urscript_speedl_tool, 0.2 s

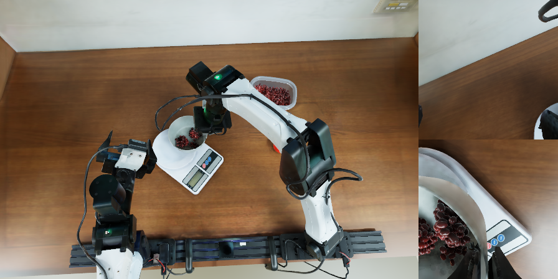R -11 750 346, -20 98 -6, 98 20 10, 5. L -210 662 280, -1 16 99, 91 41 -6, 95. Camera 864, 0 92 39, 100 0 0

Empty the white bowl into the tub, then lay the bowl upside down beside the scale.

speedl(in_tool([0.008, 0.120, -0.058, 0.24, -0.09, 0.04]), a=5) # right
rq_move(255) # right
speedl(in_tool([0.044, 0.052, 0.032, -0.26, 0.15, 0.55]), a=5) # left
rq_move(0) # left
